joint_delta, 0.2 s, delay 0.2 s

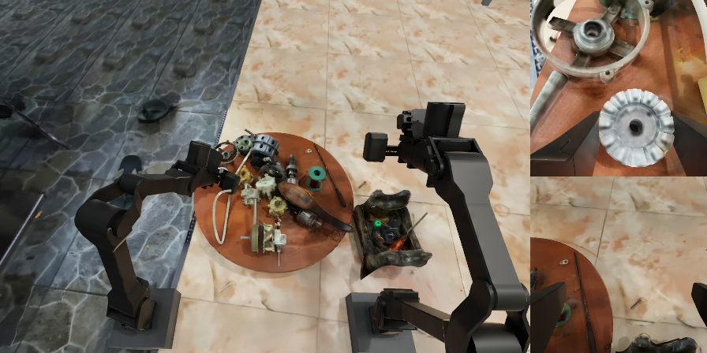R joints 0 70 74 -44 -1 0, 352 -311 292, 77 1 -63, 0 -100 -2, 85. L joints -19 110 56 7 5 5, 435 149 23, 61 -29 -74, -42 -91 0, 42. Camera -100 -8 823, 55 1 -84, 2 -100 0

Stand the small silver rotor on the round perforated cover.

R500500500500500500501 L499469521454499499496
